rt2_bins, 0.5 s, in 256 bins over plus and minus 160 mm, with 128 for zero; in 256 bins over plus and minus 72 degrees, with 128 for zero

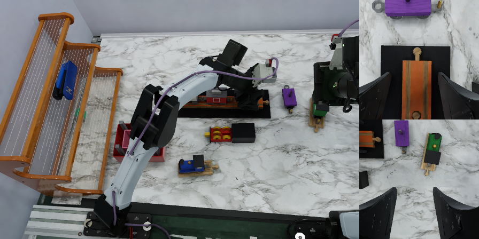R 327 -271 194, 62 3 -78, 5 -100 0, 55. L 431 -114 34, 1 -78 -62, -100 -2 1, 70. Camera -128 5 865, 49 14 -86, 8 -99 -12

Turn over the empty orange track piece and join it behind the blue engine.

0 128 128 128 128 128 128 87 128 128 128 128 128 128 46
